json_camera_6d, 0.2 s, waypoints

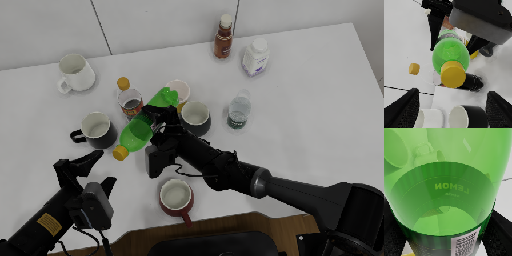R -101 -16 752, -74 -45 49, 5 -77 -63, 59. L -174 81 633, 41 -54 73, 25 84 48, 60. Camera 895, 0 -40 -92
{"right": {"position": [-0.101, -0.016, 0.752], "rotation": [-0.666, 0.443, -0.601, 0.054, -0.774, -0.631], "gripper": 0.059}, "left": {"position": [-0.174, 0.081, 0.633], "rotation": [0.877, 0.021, -0.480, 0.245, 0.840, 0.485], "gripper": 0.060}}

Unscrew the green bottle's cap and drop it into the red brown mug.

{"right": {"position": [-0.101, -0.017, 0.752], "rotation": [-0.664, 0.444, -0.602, 0.059, -0.772, -0.633], "gripper": 0.019}, "left": {"position": [-0.166, 0.074, 0.635], "rotation": [0.871, 0.012, -0.492, 0.262, 0.835, 0.484], "gripper": 0.052}}
